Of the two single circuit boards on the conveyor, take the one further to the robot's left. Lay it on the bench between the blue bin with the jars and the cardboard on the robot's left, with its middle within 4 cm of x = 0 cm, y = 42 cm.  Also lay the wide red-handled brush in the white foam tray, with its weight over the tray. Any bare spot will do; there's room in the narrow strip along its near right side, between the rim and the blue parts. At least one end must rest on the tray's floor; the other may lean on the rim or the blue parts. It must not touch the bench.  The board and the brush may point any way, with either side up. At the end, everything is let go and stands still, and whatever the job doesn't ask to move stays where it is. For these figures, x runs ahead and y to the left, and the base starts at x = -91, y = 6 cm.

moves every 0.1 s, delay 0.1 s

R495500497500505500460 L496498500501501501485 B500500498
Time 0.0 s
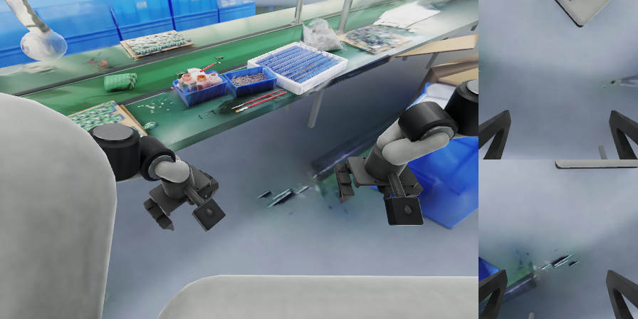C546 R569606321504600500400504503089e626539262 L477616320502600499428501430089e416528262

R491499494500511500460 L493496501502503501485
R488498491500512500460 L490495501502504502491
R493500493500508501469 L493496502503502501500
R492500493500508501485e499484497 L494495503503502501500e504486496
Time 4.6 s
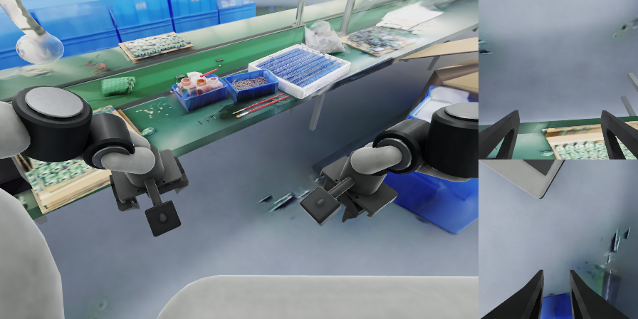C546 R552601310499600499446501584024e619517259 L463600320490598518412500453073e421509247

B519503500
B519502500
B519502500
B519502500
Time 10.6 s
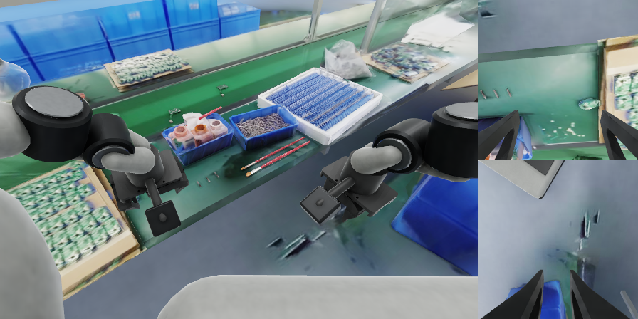C546 R552601310499600499446501584024e619517260 L463600320490598518412500453073e421509247

B519503500
B519503500
B519503500
B519503500
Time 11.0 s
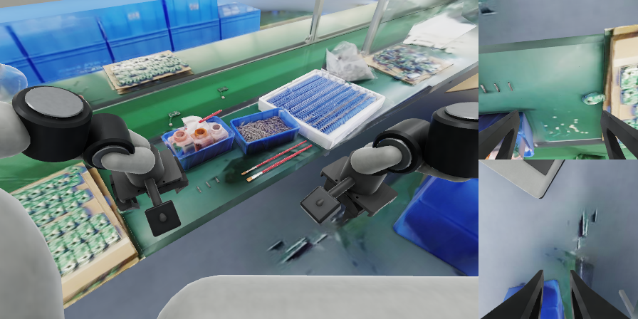C546 R552601310499600499446501584024e619517260 L463600320490598518412500453073e421509247

B519502500
B519502500
B519502500
B519503500
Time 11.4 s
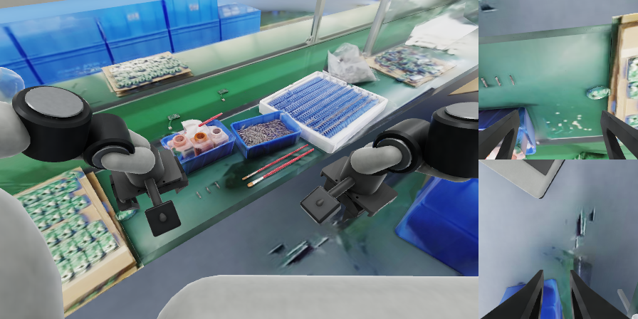C546 R552601310499600499446501584024e619517260 L463600320490598518412500453073e421509247

B519503500
B519503500
B519503500
B520503500
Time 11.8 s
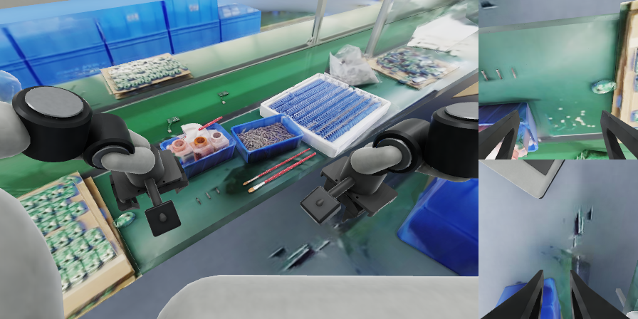C546 R552601310499600499446501584024e619517260 L463600320490598518412500453073e421509247

B520503500
B520503500
B519503500
B519502500
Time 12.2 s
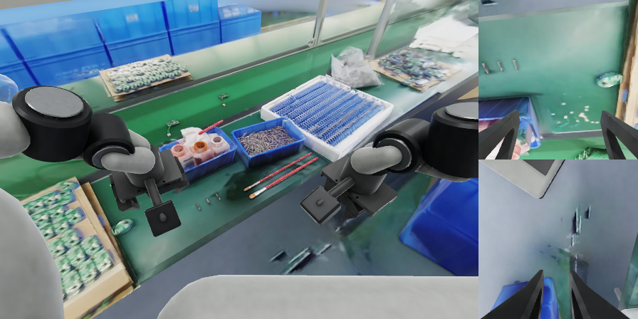C546 R552601310499600499446501584024e619517259 L463600320490598518412500453073e421509247

B519502500
B519502500
B519503500
B519503500
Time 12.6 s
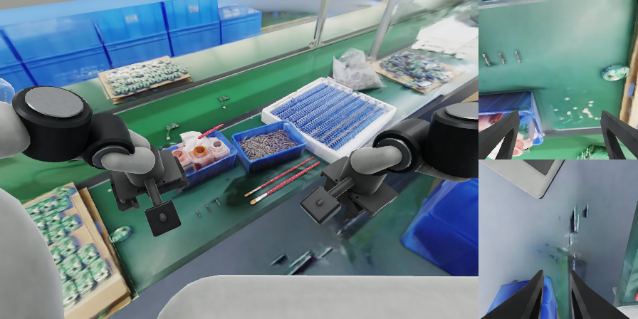C546 R552601310499600499446501584024e619517259 L463600320490598518412500453073e421509247

B519503500
B519503500
B519503500
B519503500
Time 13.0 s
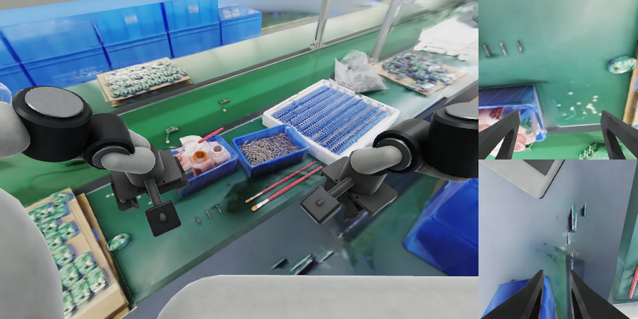C546 R552601310499600499446501584024e619517260 L463600320490598518412500453073e421509247

B519503500
B519502500
B519502500
B519502500
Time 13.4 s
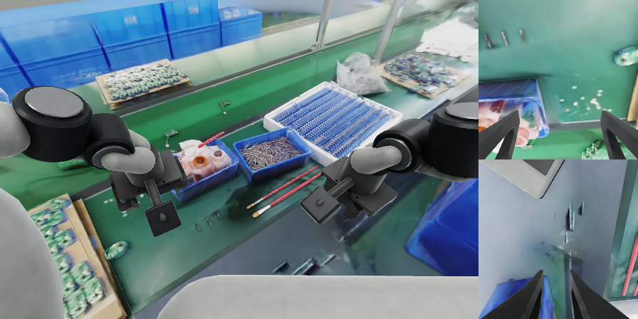C546 R552601310499600499446501584024e619517260 L463600320490598518412500453073e421509247

B519503500
B519503500
B519503500
B519503500
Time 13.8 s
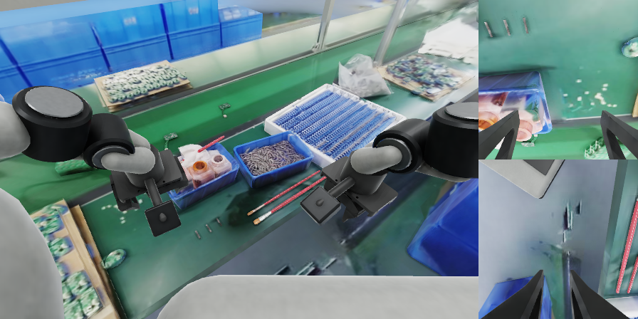C546 R552601310499600499446501584024e619517260 L463600320490598518412500453073e421509247

B520503500
B520503500
B520503500
B519502500
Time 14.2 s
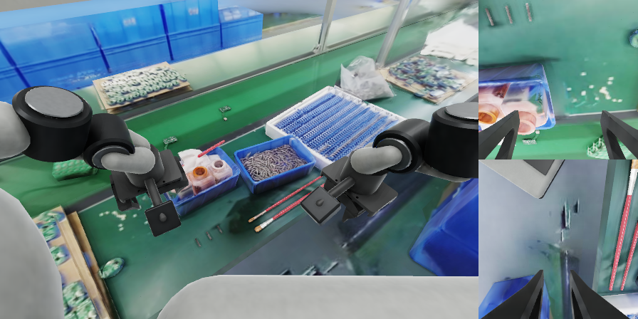C546 R552601310499600499446501584024e619517259 L463600320490598518412500453073e421509247

B519502500
B519502500
B519503500
B519503500
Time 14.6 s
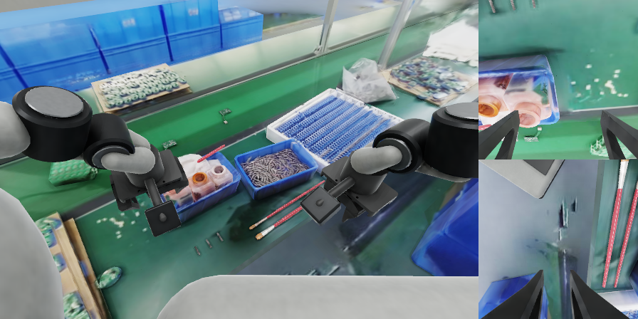C546 R552601310499600499446501584024e619517259 L463600320490598518412500453073e421509247

B519503500
B519503500
B519503500
B519503500
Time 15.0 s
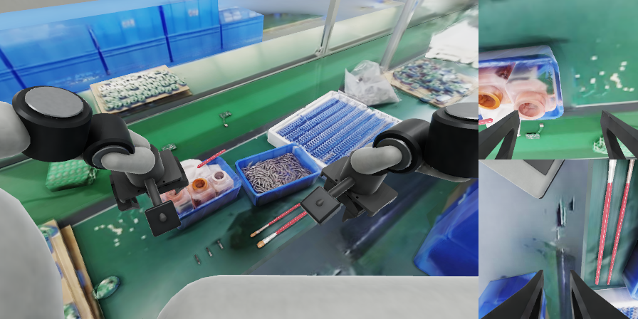C546 R552601310499600499446501584024e619517260 L463600320490598518412500453073e421509247

B519503500
B519502500
B519502500
B519502500
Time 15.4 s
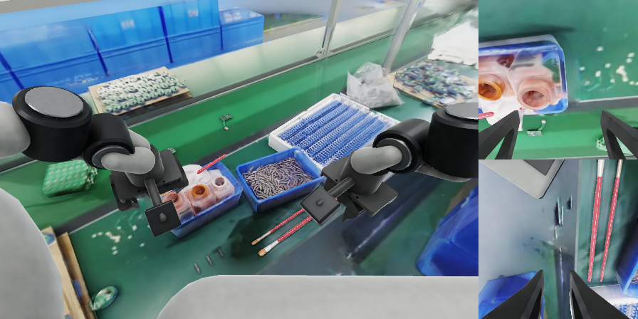C546 R552601310499600499446501584024e618517259 L463600320490598518412500453073e421509247

B519503500
B514502500
B510502500
B505501500
